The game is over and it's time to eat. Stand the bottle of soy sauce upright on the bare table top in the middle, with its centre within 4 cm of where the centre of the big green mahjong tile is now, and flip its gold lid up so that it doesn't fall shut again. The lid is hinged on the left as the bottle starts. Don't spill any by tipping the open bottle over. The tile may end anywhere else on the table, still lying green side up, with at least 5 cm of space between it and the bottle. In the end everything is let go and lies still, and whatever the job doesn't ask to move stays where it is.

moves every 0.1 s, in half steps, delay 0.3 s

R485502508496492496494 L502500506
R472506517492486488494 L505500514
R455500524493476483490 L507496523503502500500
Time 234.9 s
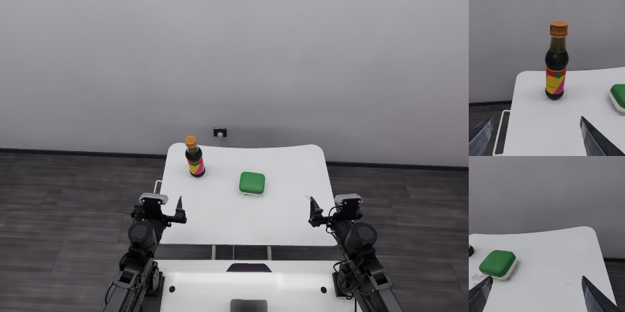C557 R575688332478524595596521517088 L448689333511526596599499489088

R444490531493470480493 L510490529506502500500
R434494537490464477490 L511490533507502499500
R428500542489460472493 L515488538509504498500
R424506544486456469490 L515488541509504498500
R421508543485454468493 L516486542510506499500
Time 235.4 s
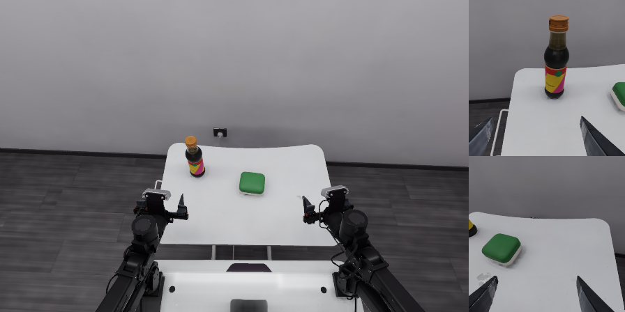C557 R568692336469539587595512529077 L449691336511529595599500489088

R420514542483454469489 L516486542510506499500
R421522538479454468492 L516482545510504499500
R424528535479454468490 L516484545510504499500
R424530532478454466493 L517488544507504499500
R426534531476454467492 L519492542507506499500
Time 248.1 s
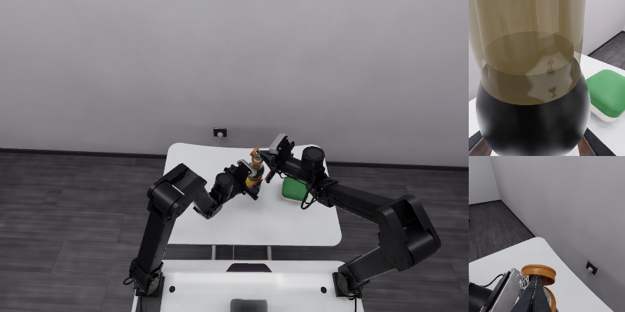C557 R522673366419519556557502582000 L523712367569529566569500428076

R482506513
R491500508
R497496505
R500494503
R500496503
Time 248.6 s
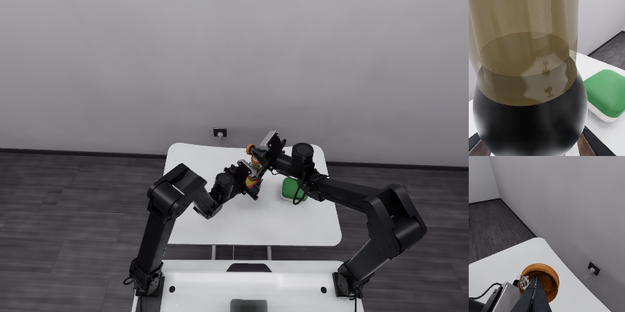C557 R516675370419520555557502582000 L523712367569529566569500428076

hold
R501496501
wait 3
R521496484 L485498486500500500511
R541494471 L470498473500500500512
R559492455500500500525 L457482461501500499507
R565492447499500499525 L456464456
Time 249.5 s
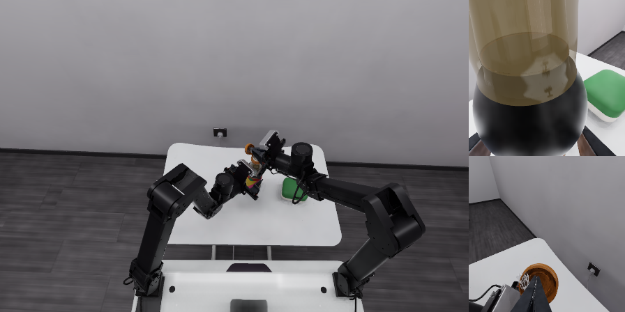C557 R516675370419520556557502582000 L523712366569530566569500428078

R566496444499498499540 L459452456504502496500
R564498446499496499535 L461448459
R554504452499496499540 L469454468
R542504460499496499540 L477464475
R521508476497496497527 L490482485
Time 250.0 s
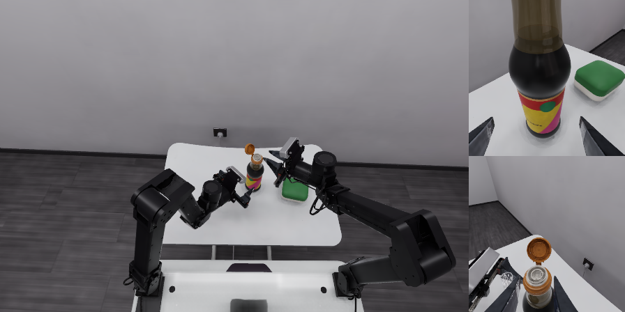C557 R531671361420518558559502581041 L513707357568530567570500428087

R505508488497496497511 L496494493
R499510493
R500508494
R499506496 L502498496
R498506494 L503498497
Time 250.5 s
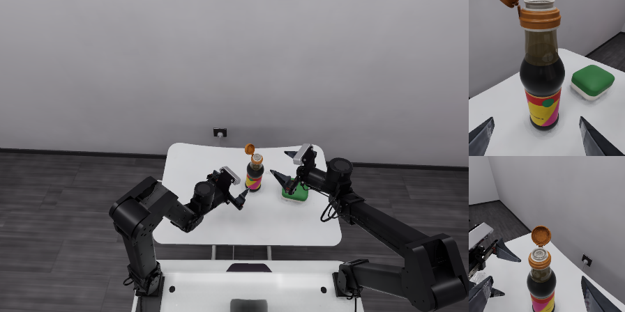C557 R538671355420518557558502581087 L509702353568529567570501428087

R499506496 L501496499
R499504496
hold
hold
hold
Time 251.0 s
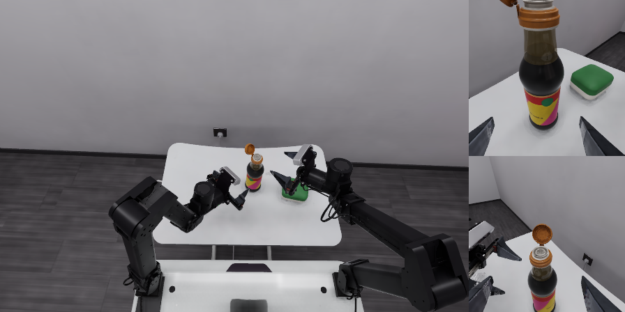C557 R538671355420519556558502582087 L509702353569529566569500428087

hold
hold
hold
hold
hold
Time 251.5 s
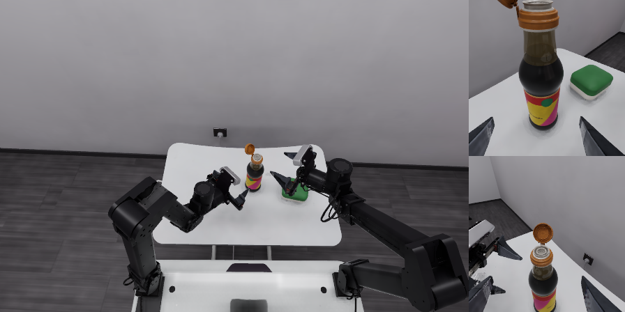C557 R538672354419519556557502582087 L509701353569529566569500428087

hold
hold
hold
hold
hold
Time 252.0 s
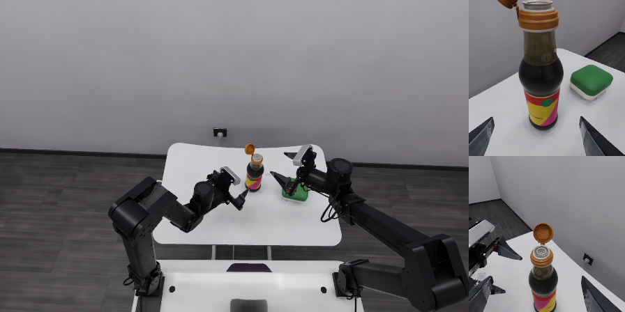C557 R538672354419519556557502582087 L509701353569529566569500428087

hold
hold
hold
hold
hold
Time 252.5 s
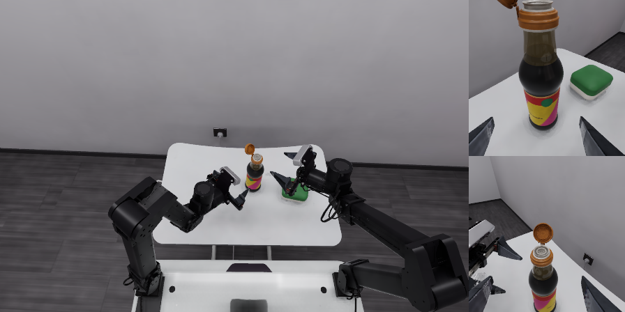C557 R538672354419519556557502582087 L509701353569529566569500428087

done
